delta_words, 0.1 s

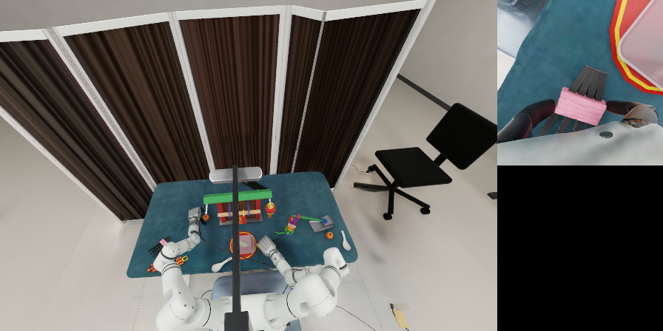R 60 1204 433, 4 100 7, -64 -3 77, 55, tips 0 95 121, -9 139 139, -14 82 80, -29 82 69, -48 84 66. L -349 1197 650, 46 87 18, -36 1 93, 91, tips -1 72 131, 10 153 139, 14 82 76, 29 81 63, 47 85 58. Camera 1255, -3 73 69, 100 4 0

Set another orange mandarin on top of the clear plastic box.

R left 5 down 5 away 22 tipnear 2 cw 5 tipleft 1 close 45t500500500i500500500 L right 0 open 5t500500500i500500500m500500500
